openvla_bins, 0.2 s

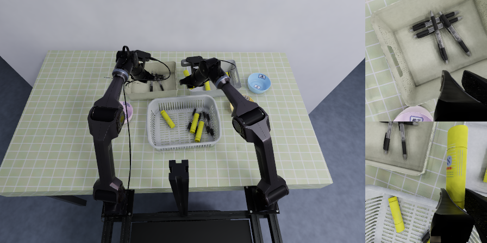R 40 -169 972, -25 18 95, 94 -19 28, 24. L -186 -199 989, 7 16 99, 94 31 -12, 23. Camera 894, -2 -48 -87

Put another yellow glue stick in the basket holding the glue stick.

140 114 140 131 126 133 34 128 128 128 128 128 128 59
